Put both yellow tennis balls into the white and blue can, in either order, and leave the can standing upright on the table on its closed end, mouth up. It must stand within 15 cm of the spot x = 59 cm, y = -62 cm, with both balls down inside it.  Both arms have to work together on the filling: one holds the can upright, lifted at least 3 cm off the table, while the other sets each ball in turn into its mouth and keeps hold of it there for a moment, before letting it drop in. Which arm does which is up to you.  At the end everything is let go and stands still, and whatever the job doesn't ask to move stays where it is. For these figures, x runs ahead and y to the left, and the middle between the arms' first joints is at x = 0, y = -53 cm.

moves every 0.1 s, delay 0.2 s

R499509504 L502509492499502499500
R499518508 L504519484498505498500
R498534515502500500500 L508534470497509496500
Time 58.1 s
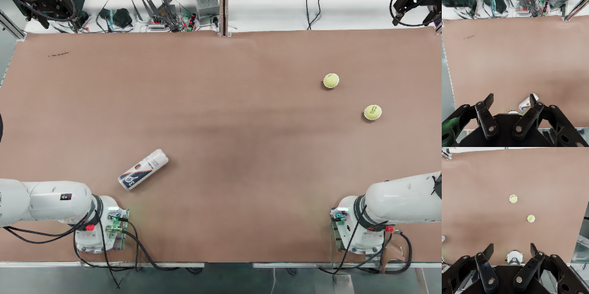C569 R639638400498599485600503501086e633591296 L378636401500600501600500496086e370588283

R497546521 L512545459496513495500
R495558525503500500500 L516556446496516493500
R494565526 L518562437496518492500
R493568527503500499500 L519566431497519491500
R492568527503500499500 L519568429497519490500
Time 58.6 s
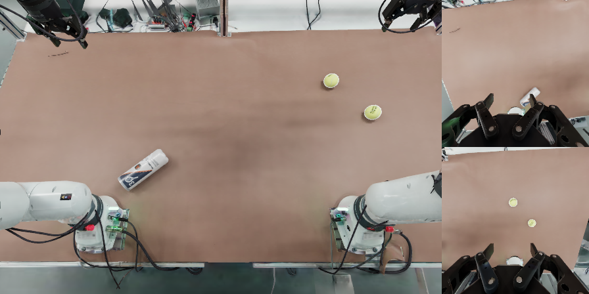C569 R639651407498599487600502501086e633592299 L380650392503600493599496485086e370588278

R492567528503500499500 L519568429497519490500
R493566528503501499500 L519568431497519490500
R494565528504501499500 L520568432497519490500
R494565528504501499500 L520567434497518489500
R494566527504502499500 L520567435497518489500
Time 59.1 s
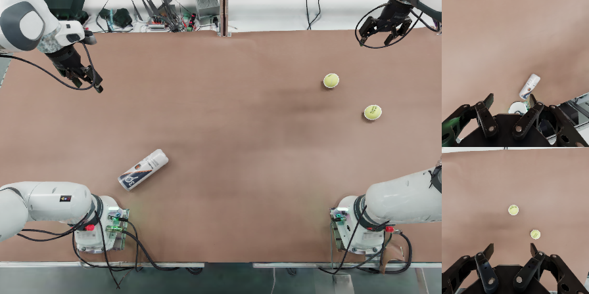C569 R637680420498600491600502502086e633595307 L386678367509598481591484462086e369589263

R494566527503502499500 L520567436497518489500
R494567526503502499500 L520567437497519489500
R494567525503502499500 L521567439497519489500
R494567523503502499500 L521567442497518489500
R495567520503502499500 L521567445497518489500
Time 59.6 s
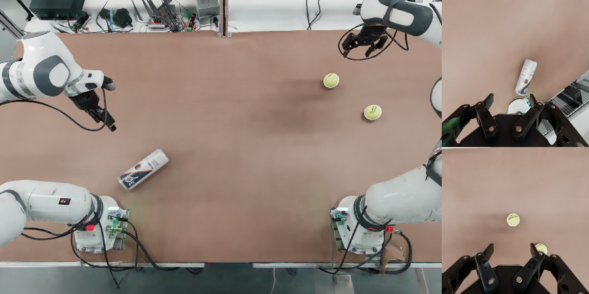C569 R636706430499600495600501503086e633601319 L391705344513594470578471444086e367590258

R496560516503502499500 L519561453497516490500
R496553512503502499500 L517556460497514491500
R497541508503502499500 L515546471497512493500
R497531504502502499500 L513538479497510494500
R498516502 L511524489498506495500
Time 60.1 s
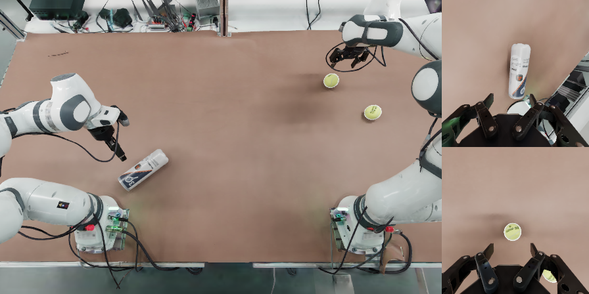C569 R635730435499600498600501503086e632608329 L396727326515592463563462432086e365590261

R498506500 L509514495499503496500
R498499500 L508506499500502497500
R498496500 L507501501500501497500
R498496500 L508499501501501497500
R498496500 L507499501501501497500
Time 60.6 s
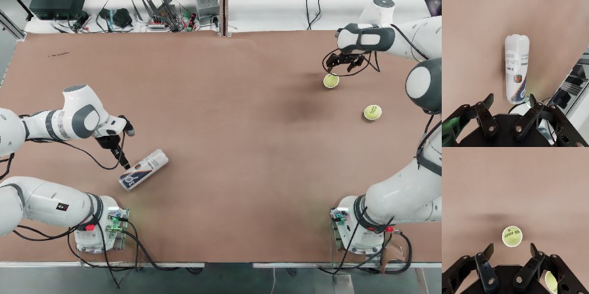C569 R635735436500600499600500503086e632611332 L397733323514590459559460430086e366589268

R498496499 L507499501501501497500
R499497499 L504500501
R500497498 L502500501
R502497498
R502498498
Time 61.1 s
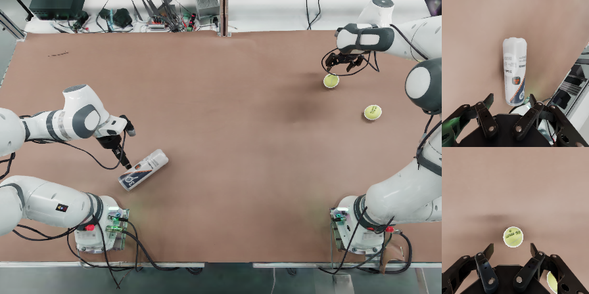C569 R634735436500600499600500501086e632611332 L399733324516590460558459429086e366589268

R502499497
R502500497
R501501498
hold
hold
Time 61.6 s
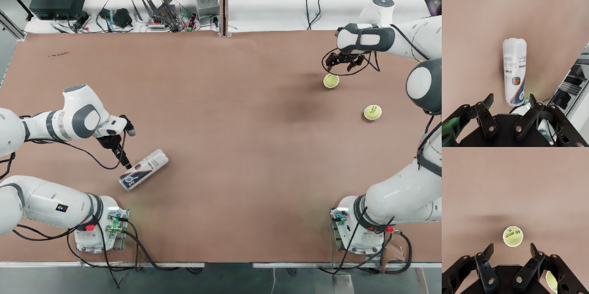C569 R634734436500600500600500501086e632610331 L399733324516590460557458429086e365589268

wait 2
R500512501 L504512492
R499525502 L508524485
R499539502 L511539478
R499550504 L511549473
R499551505 L508548474498502502500
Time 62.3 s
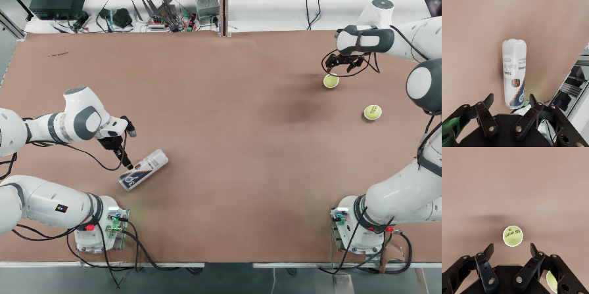C569 R634736435500600500600500501086e632611332 L400736323518590461558458430086e366588271

R499547506 L505544477498502502500
R499536507 L503533483498502502500
R498527508 L502525488498502502500
R498516508 L502515492
R498510509 L503507497
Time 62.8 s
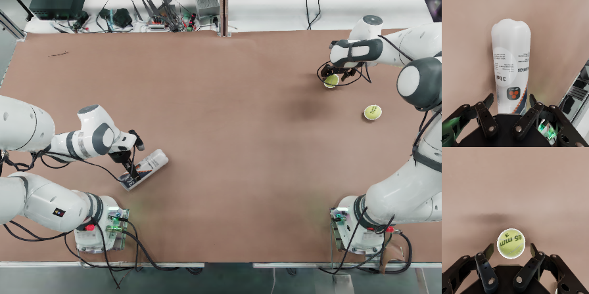C569 R634752434501600499600499501086e632616337 L403751314517590460558458430086e373589285

R499506509 L504502500
R499505509 L504500501
R499505509 L504500501
R499506509 L504500500
R499506508500500501460 L504500500500501500460
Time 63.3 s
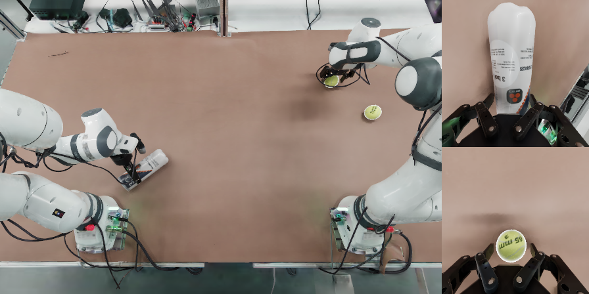C569 R634753434500600499600500501086e632617338 L403753313516590460558458430086e375589289

R499506506500500501460 L503500500500501500460
R499505503500500501460 L501500500500500500460
R500502501500500501460 L500500500500500500460
R500500499500500501460 L500500500500500500460
R500500498500500501460 L500500500500500500460
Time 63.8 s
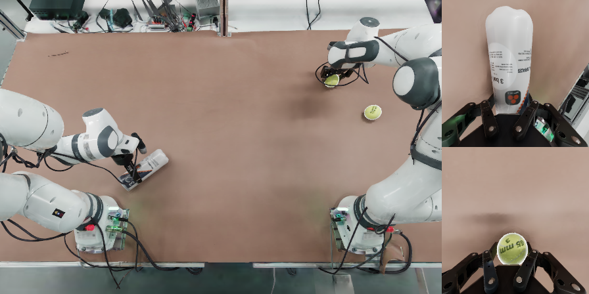C569 R634754436500600500600500501069e632619339 L404753314516590460557458429074e375589289

hold
hold
hold
hold
hold
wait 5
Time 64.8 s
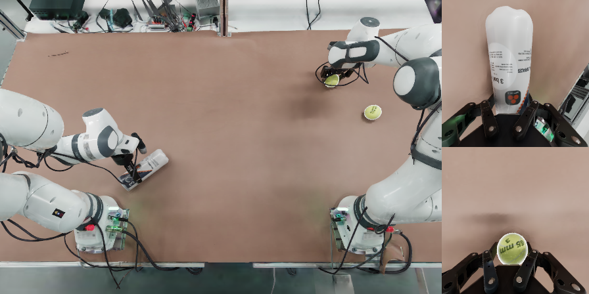C569 R634754436500600500600500501069e632619339 L404753314516590460557458429074e375589289

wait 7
R499492498 L503489503
R499485498 L506477506
R497472497 L513457512499499501490
R495459497 L518439518
R489446494 L526426524497491505490
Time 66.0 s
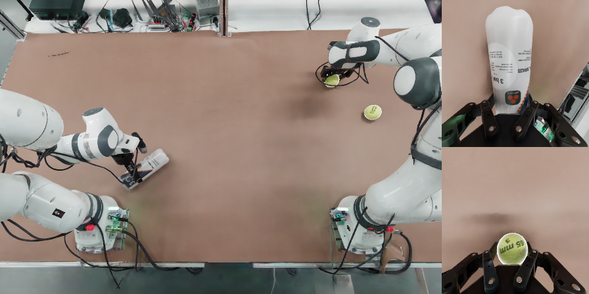C569 R634753437500600500600500501069e632618338 L406751315516590459556457429074e374589286

R484438491 L531420528495485509490
R478436488 L533429529492480513490
R474438486 L533442529489477515490
R470442485 L534458530485476516490
R467445484 L535469531482475516490
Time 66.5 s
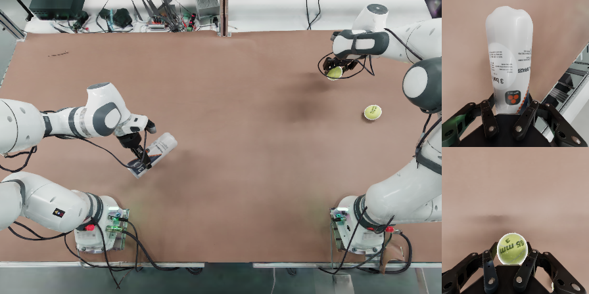C569 R630736436499600501600501503069e631611332 L423726323518587455570456443074e370588276

R464448483499503499490 L539480534480475515490
R463450483499503498490 L544486537478474513490
R462452482499503498490 L549491539477473511490
R462453482499503498490 L550493541476473510490
R462455482499502498490 L550493543476473508490
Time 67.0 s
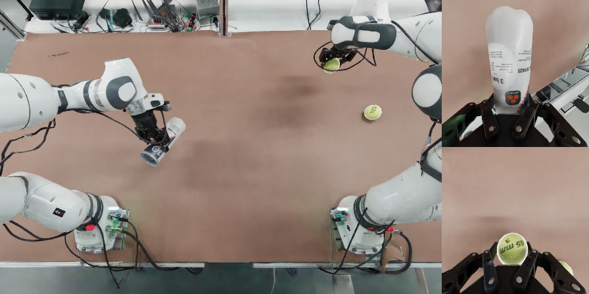C569 R617719433498600501600502503069e628604323 L441716333522580444589460477074e376590289

R462456482499502498490 L549492544476474507490
R461457482499503497490 L549491545477474505490
R461457483499503497490 L548490546477474504490
R460457484499503497490 L547489547477474503490
R461456486500503497490 L546489548476474502490
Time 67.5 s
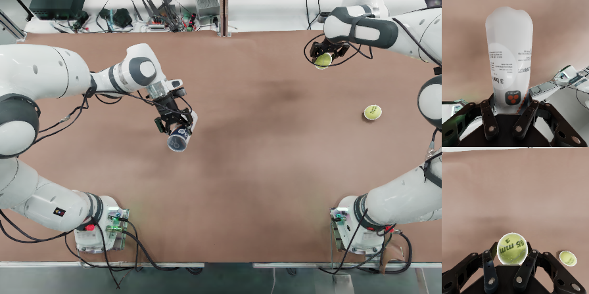C569 R601706427497600500600503503069e625600316 L463715346538565435592464517074e385597310

R461457487500503497490 L545489549476475500490
R461457488500503497490 L545489550476475499490
R460459487500503496490 L543489551477475497490
R460460488500503496490 L543489551477475496490
R459462488500503496490 L541489552478475494490
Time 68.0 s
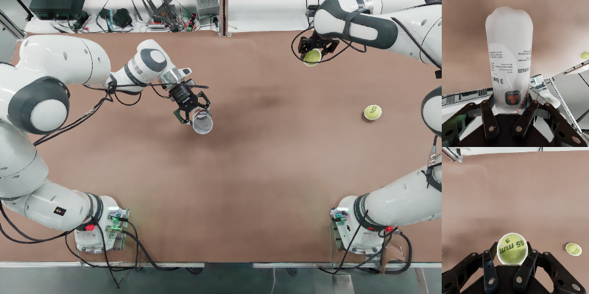C569 R585694422497600500600503503069e622597311 L484712362562547437578471555074e390607324

R459463488500503496490 L540490553479475493490
R458466488501503496490 L540492554480475492490
R458467488501503496490 L539493555481475492490
R457470488501503496490 L538494555482475490490
R457472488501503495490 L537493556483475489490
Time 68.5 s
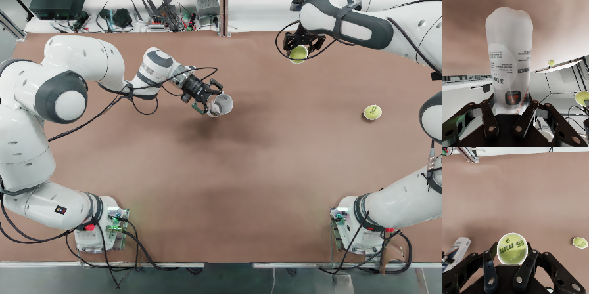C569 R569686417496600499600504503069e619597309 L501709376582526449556480580074e393615333

R456475489501503495490 L536493556484475488490
R455479491501503495490 L535493556485476487490
R454483493501503495490 L537493558487476485490
R454487495501503495490 L538493559489476484490
R459491498502503495490 L539495558492480486490
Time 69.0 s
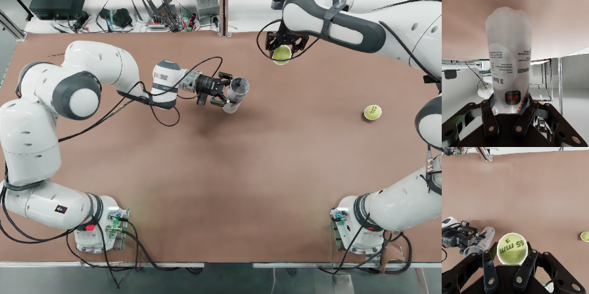C569 R551678409495600499600505504069e616597308 L518708392597504476524493597074e396625340

R463492499502503495490 L539496557494485489490
R472493501502503495490 L533496551497490493490
R479493503502503495490 L529495545499494495490
R489493506502504495490 L518495534500496497490
R496493507502504495490 L509494525
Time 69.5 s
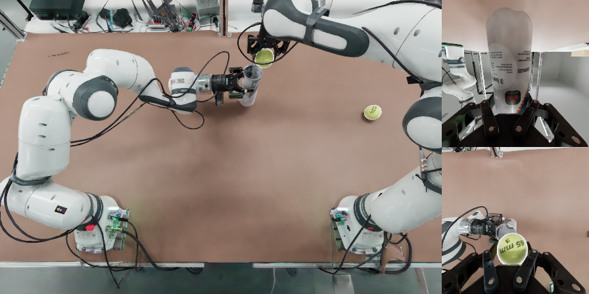C569 R534677405495600498600505504069e611600311 L535708408599489498502500600074e402638345

R500493508502504495490 L501493519
R502492508502503495490 L497492516
R502492507502503495490 L495492514
R502492507502503495490 L495493511
R500493506502503496490 L495496507
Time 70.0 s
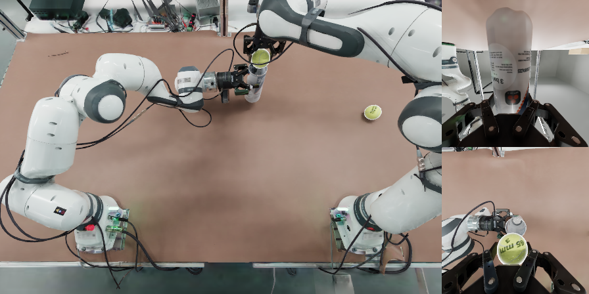C569 R533677405496600498600504504069e609601312 L538708412599487500500500600074e404644346

R498496505502502497490 L496499503
R499498503 L497501500
L499501498
L500501496
R502500500 L500501496
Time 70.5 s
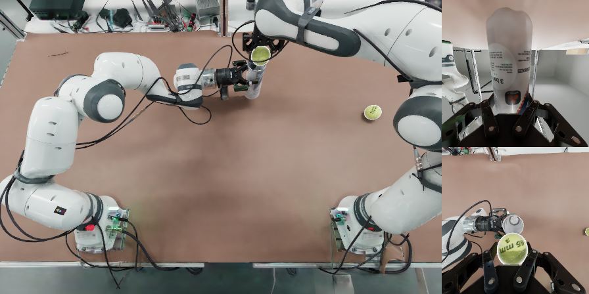C569 R533675407500600500600500501069e608602313 L537707415599487501499501600074e404644346

R502500500 L500501496
L500501496
L500501497
L500500497
L500500498
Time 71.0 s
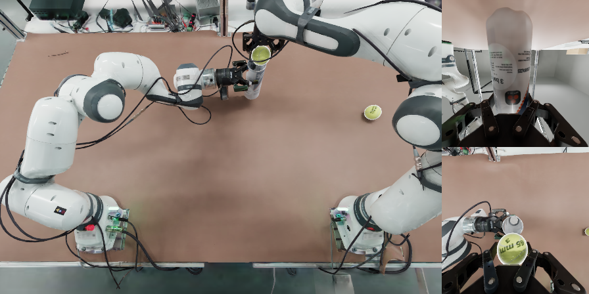C569 R533676407500600500600500501069e608602314 L537707415599487501500501600074e404644346

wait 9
R500501506
R499503514
R498507519
R496511524
R495516523
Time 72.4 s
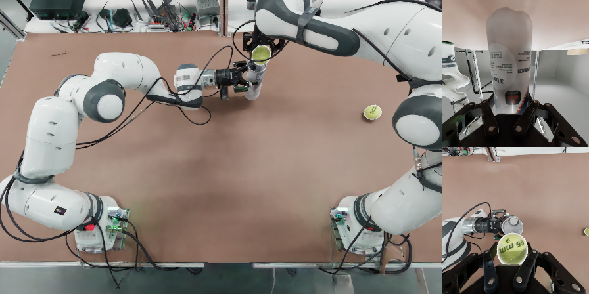C569 R534676408501600500600499500069e608602314 L538707414599487500500501600074e404644346

R493520520
R493523515
R493524512
R494524510
R495524508
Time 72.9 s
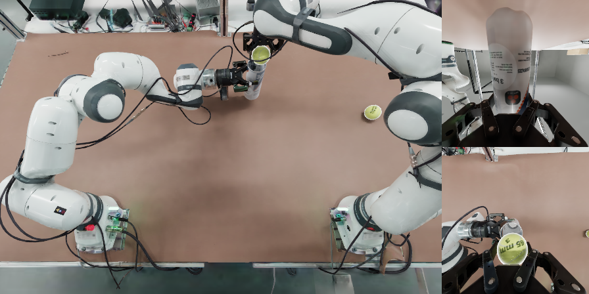C569 R534682412501600499600499500069e606605318 L537707414599487500500501600074e404644347

R496524507
R497522506
R498519506
R498517505
R498514505
